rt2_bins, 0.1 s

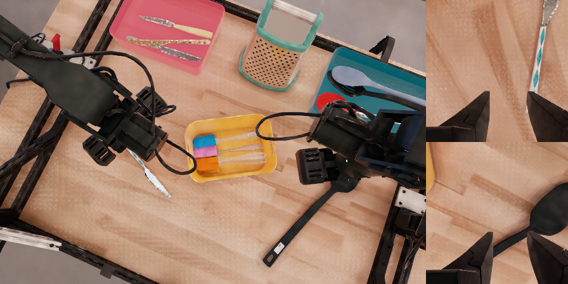R 31 -200 151, 1 -1 -100, 49 -87 1, 24. L -56 215 94, 0 2 -100, -92 38 1, 27. Camera -102 6 700, 15 6 -99, 39 -92 0

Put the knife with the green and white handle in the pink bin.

0 128 128 128 128 128 128 178 117 127 128 129 127 123 168
